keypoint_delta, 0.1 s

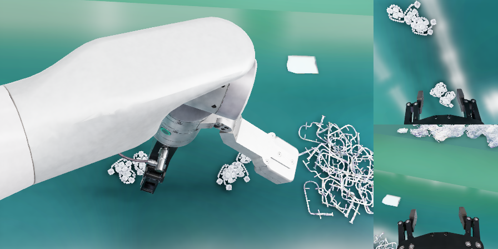R 508 558 360, -26 58 77, 94 -3 33, 71. L 101 660 207, 0 100 0, -24 0 -97, 57. Camera 703, 20 91 36, 98 -21 0

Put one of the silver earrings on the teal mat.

L498511499501500505499499496
